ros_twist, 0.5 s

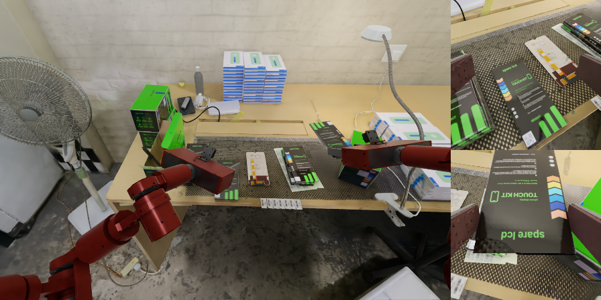R 552 -343 165, 75 16 -65, 19 -98 -2, 78. L 539 14 137, 71 -43 -55, -51 -86 1, 94. Base. Head 0 45. Camera 111 1 609, 71 0 -71, 0 -100 -1

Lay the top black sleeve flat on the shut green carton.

right_twist: {linear: {x: 0.014, y: -0.134, z: -0.042}, angular: {x: 0.01, y: 0.00, z: -1.05}}
right_gripper: {position: 0.037}
left_twist: {linear: {x: 0.024, y: 0.124, z: -0.068}, angular: {x: 0.00, y: 0.00, z: 0.99}}
left_gripper: {position: 0.094}
cmd_vel: {linear: {x: 0.000, y: 0.000}, angular: {z: 0.000}}
head: {pan: 0.00, tilt: 0.00}
